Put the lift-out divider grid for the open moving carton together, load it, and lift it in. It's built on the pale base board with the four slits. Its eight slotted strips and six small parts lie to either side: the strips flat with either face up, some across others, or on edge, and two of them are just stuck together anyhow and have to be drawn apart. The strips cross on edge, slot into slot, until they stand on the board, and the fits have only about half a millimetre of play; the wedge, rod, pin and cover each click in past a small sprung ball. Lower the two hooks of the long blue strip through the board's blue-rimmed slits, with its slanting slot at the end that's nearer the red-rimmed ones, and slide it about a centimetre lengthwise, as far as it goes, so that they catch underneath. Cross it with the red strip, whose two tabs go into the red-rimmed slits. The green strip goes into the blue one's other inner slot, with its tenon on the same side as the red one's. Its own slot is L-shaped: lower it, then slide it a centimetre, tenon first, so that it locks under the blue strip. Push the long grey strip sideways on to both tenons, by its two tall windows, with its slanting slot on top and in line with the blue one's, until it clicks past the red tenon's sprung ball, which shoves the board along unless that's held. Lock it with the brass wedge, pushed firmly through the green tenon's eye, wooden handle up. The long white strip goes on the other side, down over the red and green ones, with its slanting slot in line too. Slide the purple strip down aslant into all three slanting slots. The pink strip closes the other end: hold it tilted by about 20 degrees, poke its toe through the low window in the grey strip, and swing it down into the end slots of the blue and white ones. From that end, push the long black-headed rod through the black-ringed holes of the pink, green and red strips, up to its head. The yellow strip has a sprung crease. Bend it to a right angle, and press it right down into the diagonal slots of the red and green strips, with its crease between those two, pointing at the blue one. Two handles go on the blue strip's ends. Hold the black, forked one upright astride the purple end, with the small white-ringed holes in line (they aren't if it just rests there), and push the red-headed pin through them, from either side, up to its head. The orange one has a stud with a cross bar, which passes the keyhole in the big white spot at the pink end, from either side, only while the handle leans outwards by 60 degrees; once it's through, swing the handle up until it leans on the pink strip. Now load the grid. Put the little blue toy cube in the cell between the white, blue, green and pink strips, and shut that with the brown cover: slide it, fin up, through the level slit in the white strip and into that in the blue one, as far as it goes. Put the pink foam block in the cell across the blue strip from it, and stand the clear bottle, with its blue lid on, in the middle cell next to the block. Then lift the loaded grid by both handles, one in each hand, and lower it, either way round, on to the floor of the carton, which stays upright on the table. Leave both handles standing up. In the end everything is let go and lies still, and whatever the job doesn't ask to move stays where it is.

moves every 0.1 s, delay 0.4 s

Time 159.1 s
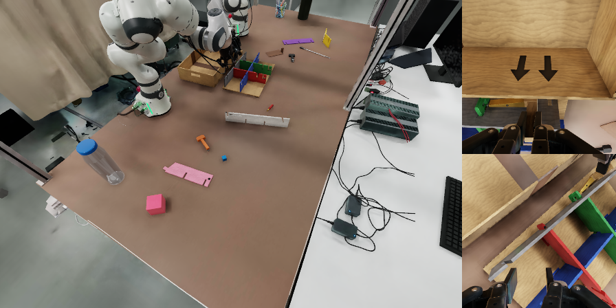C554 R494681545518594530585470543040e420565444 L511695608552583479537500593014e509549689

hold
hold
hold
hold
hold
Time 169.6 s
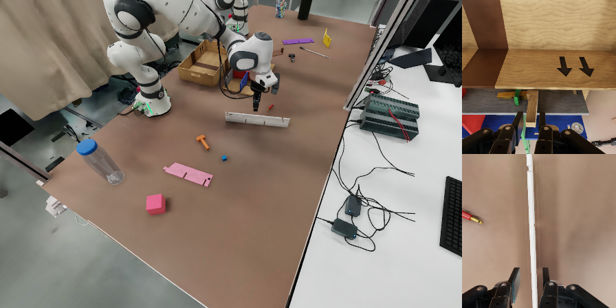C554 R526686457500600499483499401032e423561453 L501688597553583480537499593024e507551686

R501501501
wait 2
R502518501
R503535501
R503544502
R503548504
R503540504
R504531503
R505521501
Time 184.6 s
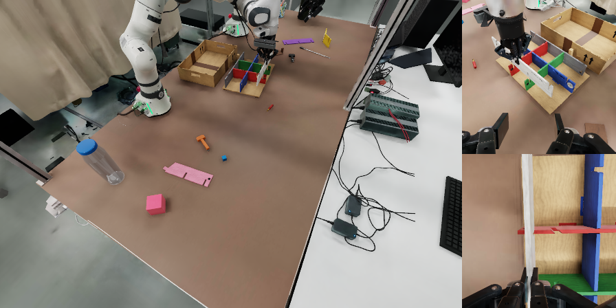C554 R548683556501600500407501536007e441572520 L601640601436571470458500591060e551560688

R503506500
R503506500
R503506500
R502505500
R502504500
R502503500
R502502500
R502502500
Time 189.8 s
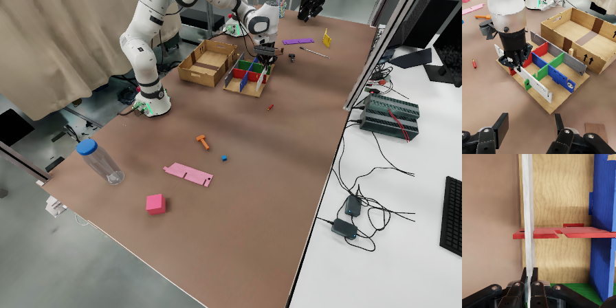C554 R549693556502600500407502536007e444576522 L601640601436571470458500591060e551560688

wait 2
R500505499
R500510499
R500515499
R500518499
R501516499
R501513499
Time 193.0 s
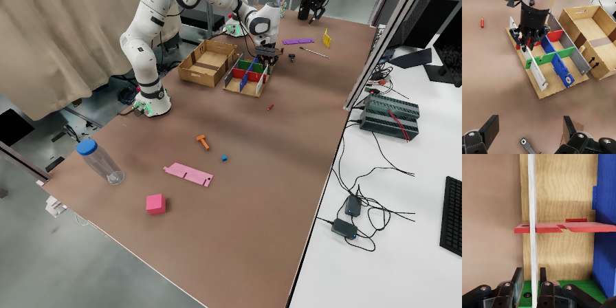C554 R550694558501600501407501536025e445578522 L606644607443578474433474570080e550559689

R496493495 L508513541518473498500
R497495497 L509514542518473498500
R497498498 L509515543517472498500
R497501499 L510516544516472498500
R497502500 L510516545516471497500
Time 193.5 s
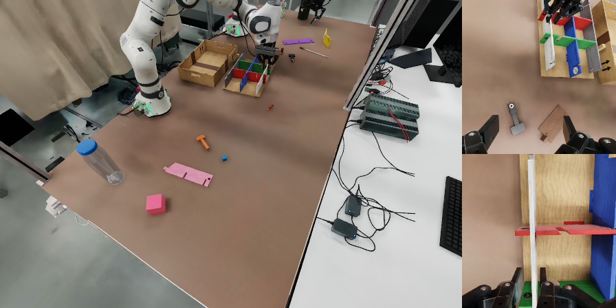C554 R550692557500600500407500536025e445577522 L612651621453586479414460532080e546556693

R499502500 L510517546515471497500
L509517546514471497500
L509518545513471497500
R502499500 L509518545513471497500
R502499501 L509518545513470496500
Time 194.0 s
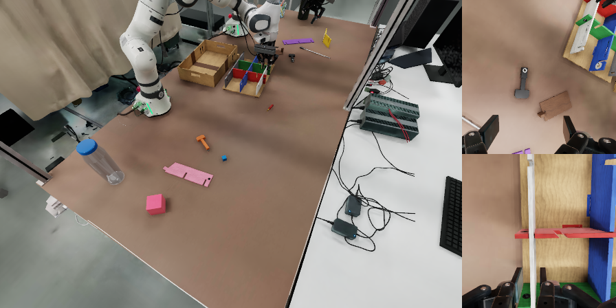C554 R549692556500600499407500536025e444576522 L620658637462591483409460490080e544553696

R502500501 L509519544512470496500
L508519543511470496500
L507519542510470496500
L507519541510470495500
L507519540509469495500
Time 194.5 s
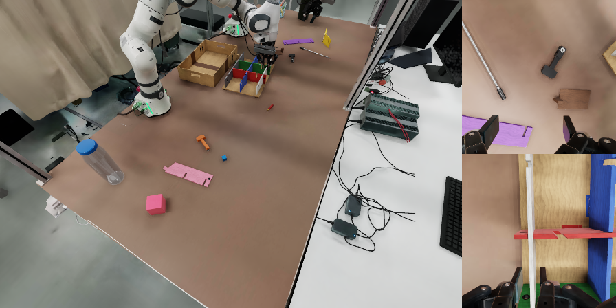C554 R549691556500600499407500536025e444576522 L626666652471595488417468454080e544552699

L506518538508469495500
L505518536508469494500
L505519534507469494500
L504519531507469494500
L503519528506469494500
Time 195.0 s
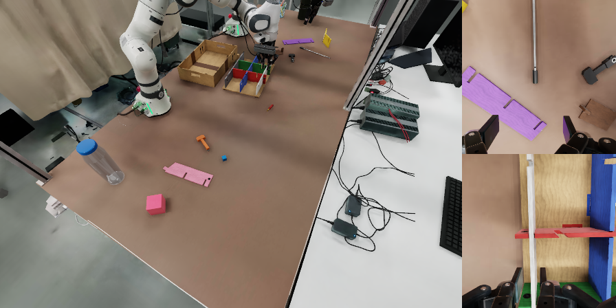C554 R549691556500600499407501536025e444576522 L633675667481598492440482422080e544552701

L503520527506469493500
L503521524506468493500
L502521522505468493500
L501531518504475494500
L500540515503481496500
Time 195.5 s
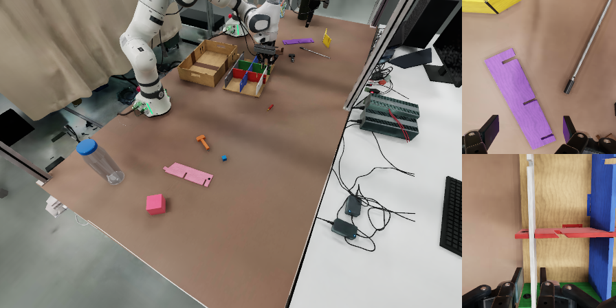C554 R549691556500600499407501536025e444576522 L637683679491599496475493403080e544552701

L499533510502488497500
L499522506501493499500
L500509501500496499500
L500501498498497499500
L501497497498497499500
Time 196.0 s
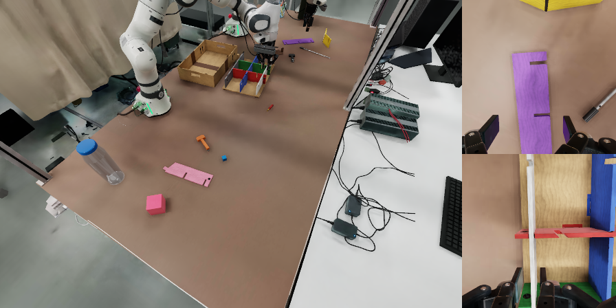C554 R549691556500600499407501536025e444576522 L638693686499600500506500400080e546553699

L500497497498497499500
L499497498
L499497499
L499498501
L499498501
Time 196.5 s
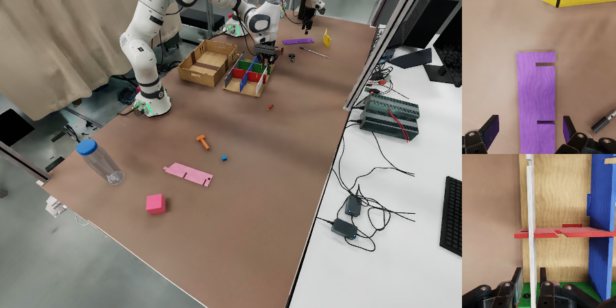C554 R549691556500600499407501536025e444576522 L638698688500600501510501401080e548555696

L498499501
L498499501
L498499500
L498499500
hold
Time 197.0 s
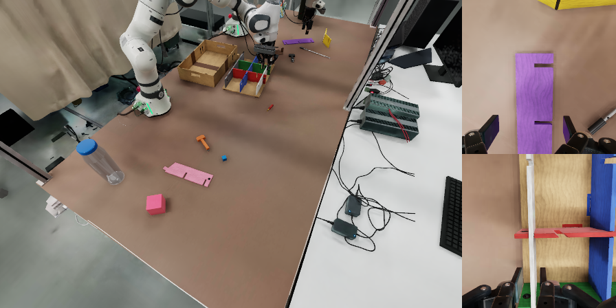C554 R549691556500600499407501536025e444576522 L638697687500600501512501401080e548555696

hold
hold
hold
hold
L500518500
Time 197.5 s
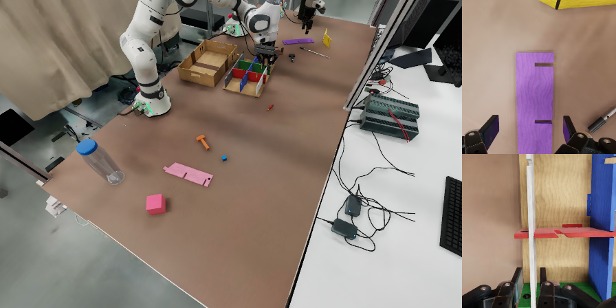C554 R549692556500600499407501536025e444576522 L638697687500600500512500401080e548555695

L500534500
L500544500
L502550502
L504544503
L506536503
L508527501
L510520499
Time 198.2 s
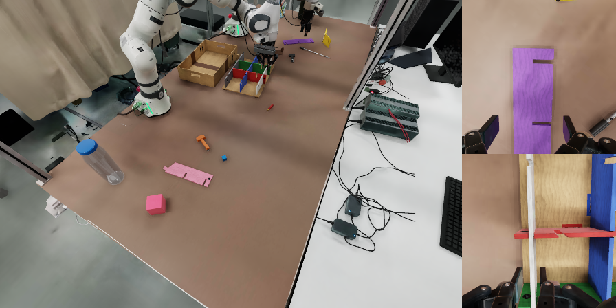C554 R549692556500600499407501536025e444576522 L636703686501600499513499401080e550557694

L510514498
L509511498
L508509498
L508509498
L507508499
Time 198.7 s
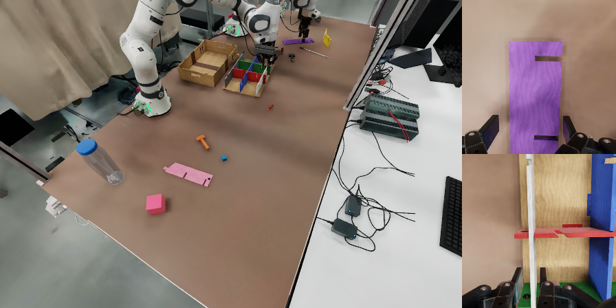C554 R549692556500600499407501536025e444576522 L635713688500600501513501401080e555562690

L505507500
L502504500
hold
hold
L499498499
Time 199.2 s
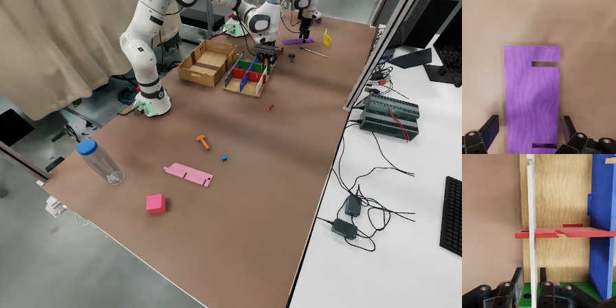C554 R549691556501600499407501536025e444576522 L637714687500600500512500401080e557563689

L499498500
L499498500
L499498500
L499498500
L499498500
L499498500
L499498500
L499498500
L499498500
L499498500
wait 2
L498500501
L498500501
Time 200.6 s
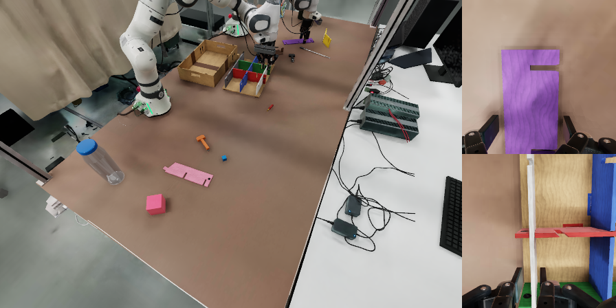C554 R549692556500600499407501536025e444576522 L638715687500600500511500401080e558564689

L498500501
L498500501
hold
hold
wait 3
R481483494502494498506 L500500500500500501460
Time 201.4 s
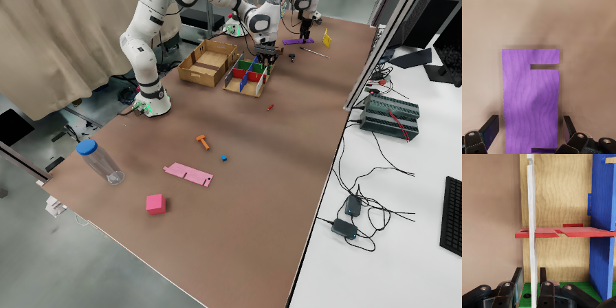C554 R549692556500600499407501536025e443576522 L638715687500600500512500401080e558564689

R463467488503487495506 L500500500500500501460
R452444486504479493505 L500489500500500501460
R443425487505474491500 L500479500500500501460
R444412492505472490500 L495470494498495504460
R447408496505471490500 L490465489496490507460
R457409501504470489500 L482463480494482512460
R466413504504470488500 L478463474494478514490
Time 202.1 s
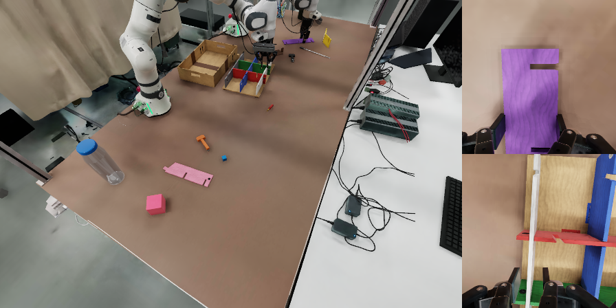C554 R545681554506600502402506521032e436567517 L638713687501600500512500401064e556563690

R479421509502470488500 L472464465494475516490
R488428512501470488500 L469464458495474517490
R502443518499470488500 L463465449496473519490
R515456522498470488500 L460464443496473519490
R531479528498471488500 L456464438497473520490
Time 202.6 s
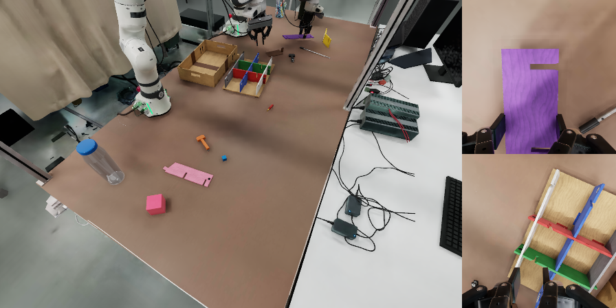C554 R536645556519597512403521486032e418551505 L632701680488599490532495405064e550557694

R544498532498472487500 L454464435498474520490
R549524532499480491500 L452465432499475520490
R549543530500488495500 L451466431500476520490
R536538521500494498500 L450467431502477521490
R524524514501497499500 L449468432503478521490
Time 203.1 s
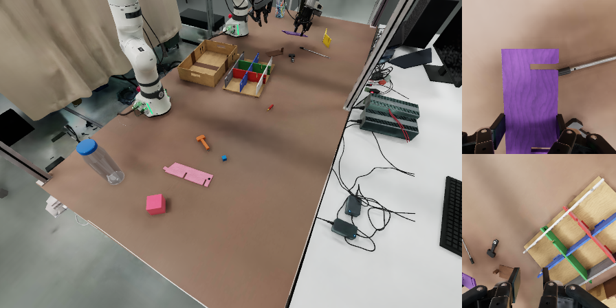C554 R541628563529594519417535456032e413548502 L617690662471593479559500419064e544553697

R513508509 L449470432503478522490
R506497506503499499500 L448471433504479522490
R503494504503499499500 L447472434505479523490
R501497503 L446472435506480523490
L446473436507481524490
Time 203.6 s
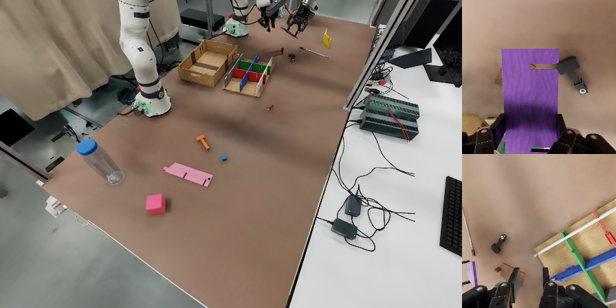C554 R553639571531593520425537445032e424555510 L595677634454582466579520442064e538550698

L447473438507481526490
L450475442508482527490
L453478446509482527490
R499502499 L460482451510484528490
R499502499 L464486455511485528490
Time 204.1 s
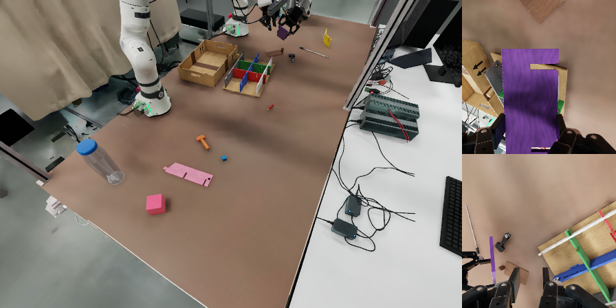C554 R554637572532592523426539445032e425556510 L572666609441567456580547463064e534550696

R498502499 L471490460511487529490
R499501499 L475494463512488528490
L486499473509492520490
L495503482507496512490
L501504488504498506490
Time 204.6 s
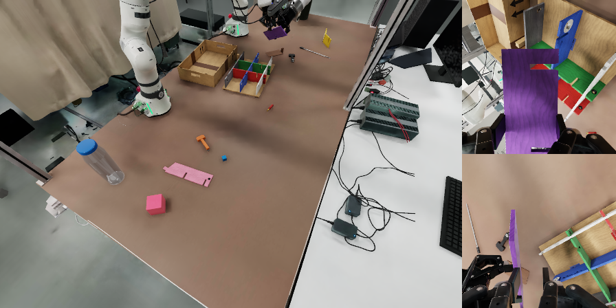C554 R554638572532592523426539445032e425556510 L554657592430548447564575484064e533550693

L504503491503499504490
L504503491503500503490
L504503492503500502490
L504504493
L502504495
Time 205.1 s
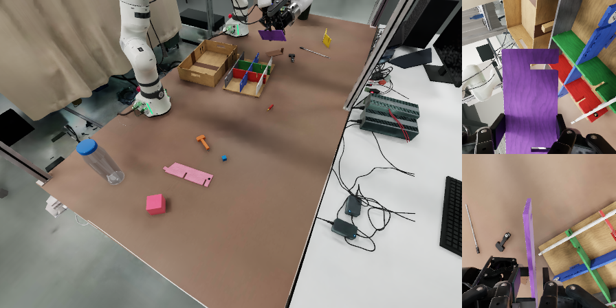C554 R554638572532592523426539445032e425556510 L550656587427540445552585492064e534552690

L501503498
hold
hold
L500499502
L500498502
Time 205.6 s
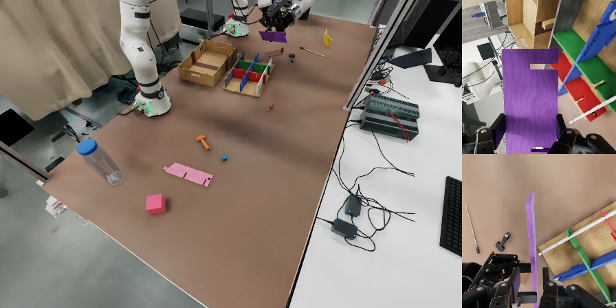C554 R554638572532592523426539445032e425556510 L551657585426540445550586494064e535553688

L499499502
L499499502
L499499502
L499499502
L499499502
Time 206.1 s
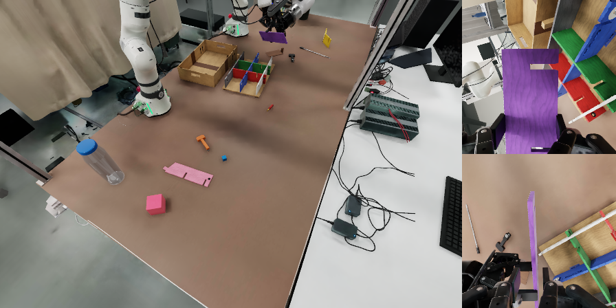C554 R554638572532592523426539445032e425556510 L551657585426539445550586494064e536554687

L499499502
R502511502 L499499502
R506522503 L499499502
R509527504 L499500502
R512529506 L499500502
R513526507 L499501502
R513522507 L499501502
R512516507 L499501502
R511511507
R510507507
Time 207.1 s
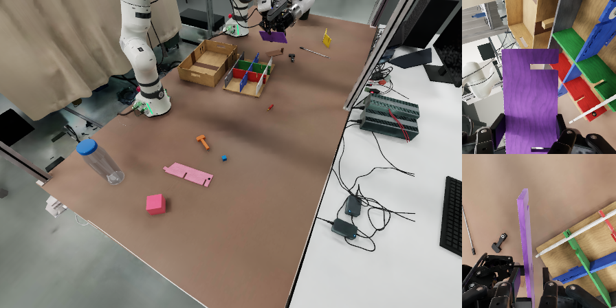C554 R555645572531592522426538445032e427557511 L551657585426539446550586494064e536554687

R509504507
R509503507
R509503507
R509503506
R509503506
